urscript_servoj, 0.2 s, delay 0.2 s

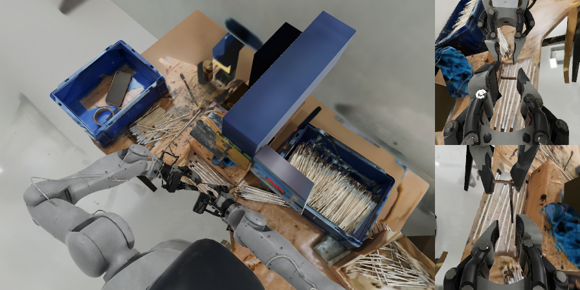R joints -3 -79 -27 -92 -48 -1 8, 327 202 89, 9 83 -54, 84 23 49, 23. L joints 114 -33 -90 -100 102 -28 49, 298 247 108, 40 -88 -25, -84 -23 -49, 22. Camera 180 28 1205, 25 23 -94, 69 -72 0
servoj([-0.0595, -1.3764, -0.4653, -1.6112, -0.8410, -0.0150, 0.1438]) # right
rq_move(207) # right
servoj([1.9826, -0.5733, -1.5787, -1.7517, 1.7881, -0.4937, 0.8563]) # left
rq_move(208) # left

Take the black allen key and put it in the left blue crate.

servoj([-0.0007, -1.3193, -0.4291, -1.7123, -0.6957, -0.0452, 0.2944]) # right
rq_move(204) # right
servoj([2.2180, -0.5717, -1.8203, -1.7627, 1.6614, -0.5132, 0.8323]) # left
rq_move(255) # left
